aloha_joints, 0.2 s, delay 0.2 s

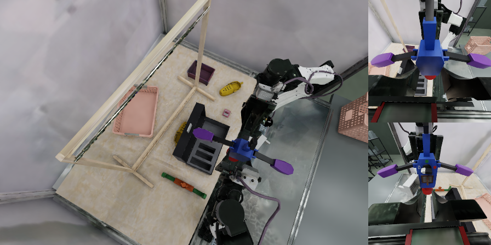R joints 42 51 68 -20 -53 0, 91 -41 406, -7 100 -2, 100 7 -3, 28. L joints -45 49 77 -35 41 3, 85 64 411, 7 -99 -9, -100 -8 3, 62. Camera 206 209 1007, 14 -27 -95, -89 -46 0
[-0.780, 0.858, 1.335, -0.615, 0.711, 0.049, 0.70, 0.726, 0.887, 1.193, -0.347, -0.918, -0.001, 0.31]

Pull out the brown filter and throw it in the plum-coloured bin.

[-0.782, 0.857, 1.351, -0.612, 0.717, 0.057, 0.24, 0.726, 0.887, 1.195, -0.347, -0.918, 0.000, 0.32]
